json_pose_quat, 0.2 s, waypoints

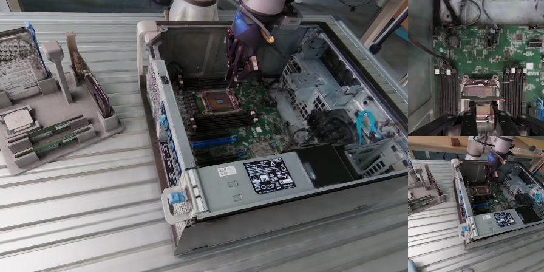R 334 -7 100, 0 0 -100, 100 0 0, 21. Camera 737 -264 497, -52 30 -80, 27 95 18
{"arm": {"position": [0.334, -0.007, 0.100], "rotation": [0.000, -0.707, -0.707, 0.001], "gripper": 0.021}}

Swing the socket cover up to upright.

{"arm": {"position": [0.334, 0.014, 0.100], "rotation": [-0.001, -0.710, -0.704, -0.002], "gripper": 0.020}}
